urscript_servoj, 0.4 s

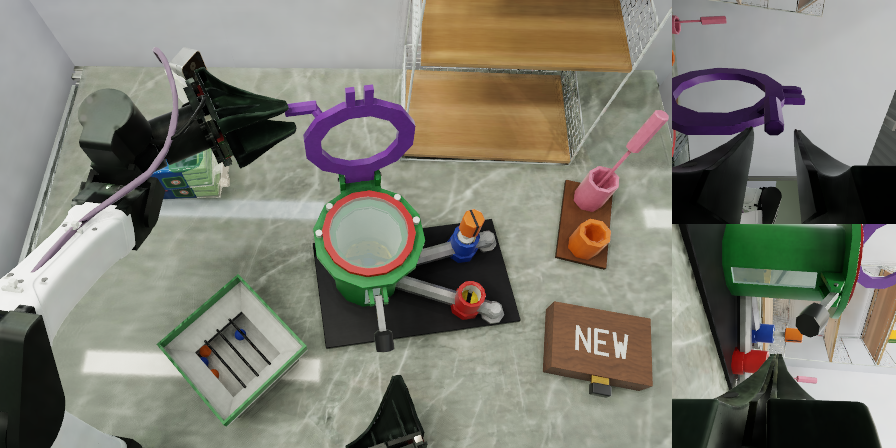R joints 99 106 18 65 78 -70, 134 -52 95, 94 34 -7, 6 5 100, 0. L joints -8 97 63 39 56 -103, 407 100 318, 47 -88 5, 12 11 99, 32. Camera 6 -4 869, 43 5 -90, 5 -100 -3
servoj([1.7248, 1.8433, 0.3175, 1.1422, 1.3634, -1.2191]) # right
rq_move(255) # right
servoj([-0.1315, 1.6866, 1.0987, 0.6724, 0.9788, -1.8020]) # left
rq_move(159) # left

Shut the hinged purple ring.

servoj([-0.1681, 1.7129, 1.1394, 0.6450, 0.9314, -1.7795]) # left
rq_move(157) # left
